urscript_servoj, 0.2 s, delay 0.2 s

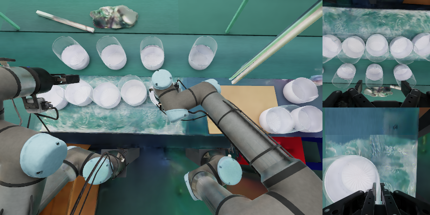R joints 115 -89 118 -119 -90 -65, 350 4 142, -1 -1 -100, -100 0 1, 12. L joints 73 -127 112 -102 -82 -15, 368 368 429, 48 0 -88, 0 100 0, 88. Camera 140 8 910, 23 0 -97, 0 -100 0
servoj([2.0070, -1.5510, 2.0639, -2.0761, -1.5742, -1.1270]) # right
rq_move(221) # right
servoj([1.2684, -2.2156, 1.9584, -1.7871, -1.4287, -0.2681]) # left
rq_move(0) # left

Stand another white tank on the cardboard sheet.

servoj([2.0065, -1.5593, 2.0630, -2.0770, -1.5749, -1.1285]) # right
rq_move(255) # right
